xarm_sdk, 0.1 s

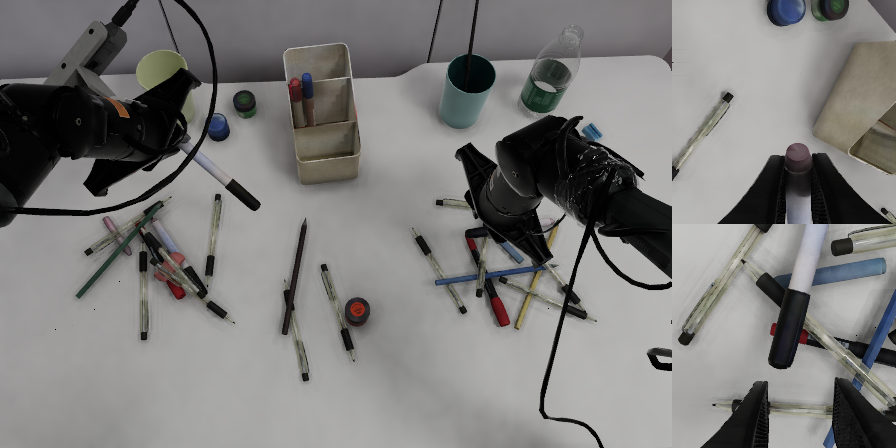R 325 -210 101, 11 -3 -99, -87 -48 -8, 25. L 398 172 206, 42 -24 -87, 54 -71 46, 11. Camera 18 0 838, 39 -2 -92, -4 -100 0
right.set_servo_cartesian([325.4, -210.4, 101.2, -175.3, -4.8, -61.7])
right.set_gripper_position(215)
left.set_servo_cartesian([398.4, 171.7, 206.2, 152.3, -9.6, 42.5])
left.set_gripper_position(97)

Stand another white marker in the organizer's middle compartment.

right.set_servo_cartesian([334.1, -208.5, 96.2, -173.7, -5.0, -68.3])
right.set_gripper_position(209)
left.set_servo_cartesian([420.0, 141.0, 230.8, 148.5, -15.7, 36.9])
left.set_gripper_position(0)
